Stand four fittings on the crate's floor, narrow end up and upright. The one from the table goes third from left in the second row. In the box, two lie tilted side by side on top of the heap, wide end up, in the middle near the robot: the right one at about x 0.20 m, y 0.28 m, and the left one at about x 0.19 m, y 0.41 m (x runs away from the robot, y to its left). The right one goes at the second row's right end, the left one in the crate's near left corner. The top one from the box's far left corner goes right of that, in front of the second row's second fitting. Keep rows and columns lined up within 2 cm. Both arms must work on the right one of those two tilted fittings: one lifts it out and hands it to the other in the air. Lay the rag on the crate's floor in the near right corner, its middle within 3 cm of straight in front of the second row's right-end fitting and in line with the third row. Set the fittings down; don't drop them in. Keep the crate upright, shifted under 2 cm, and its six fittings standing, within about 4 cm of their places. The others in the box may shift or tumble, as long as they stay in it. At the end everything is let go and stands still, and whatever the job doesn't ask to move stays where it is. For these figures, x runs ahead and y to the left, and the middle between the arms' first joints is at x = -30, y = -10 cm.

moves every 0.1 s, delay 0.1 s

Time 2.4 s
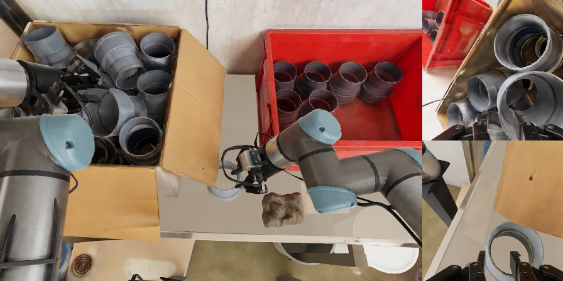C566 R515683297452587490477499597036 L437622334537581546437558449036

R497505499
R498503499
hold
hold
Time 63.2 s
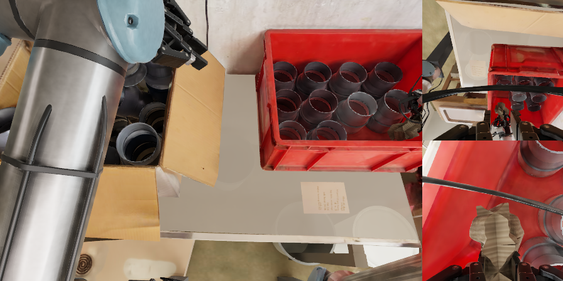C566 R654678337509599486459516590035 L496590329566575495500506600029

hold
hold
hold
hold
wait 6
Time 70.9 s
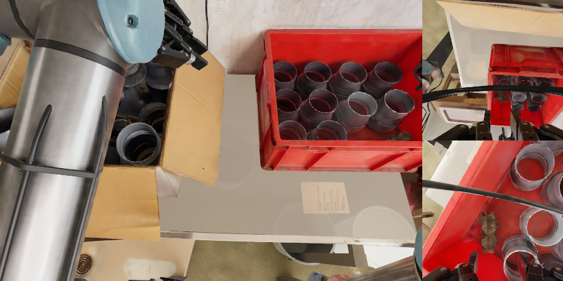C566 R645648346511599487448516584055 L496590329566575495500506600029

R487476513500494500500
R492486508500496500500
R496493505
R498496503
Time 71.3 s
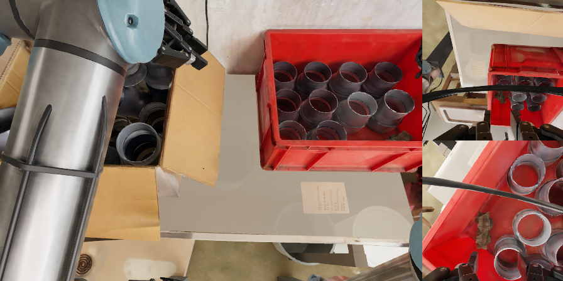C566 R641641350511599488444516581055 L496590329566575495500506600029

R499498502
hold
hold
hold
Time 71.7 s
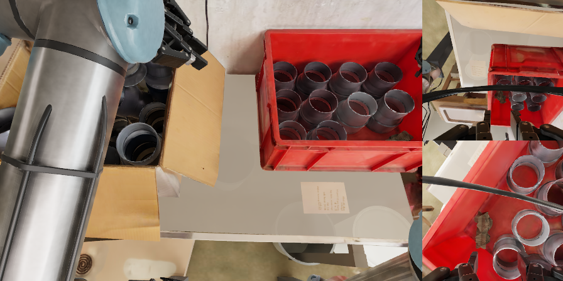C566 R641641351511599488443516580055 L496590329566575495500506600029

hold
hold
hold
hold
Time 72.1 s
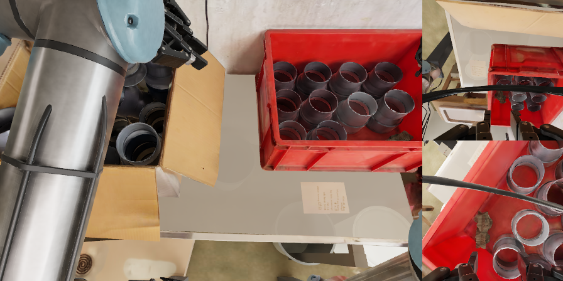C566 R641640351511599488443516580055 L496590329566575495500506600029

hold
hold
hold
hold
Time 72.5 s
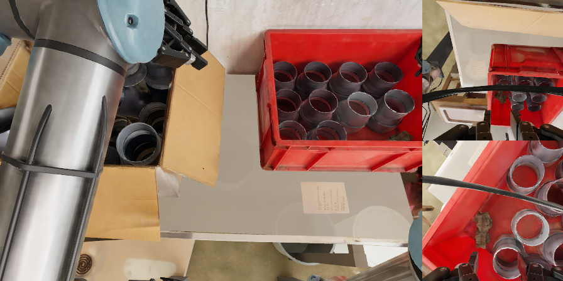C566 R641640351511599488443516580055 L496590329566575495500506600029

hold
hold
hold
hold
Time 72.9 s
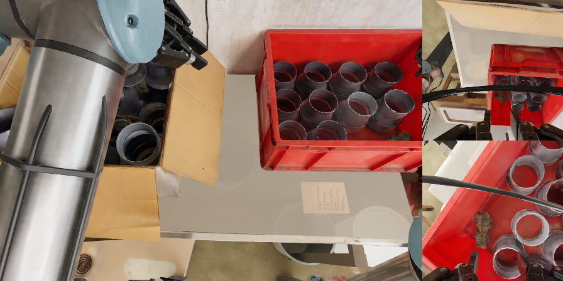C566 R641641351511599488443516580055 L496590329566575495500506600029

done
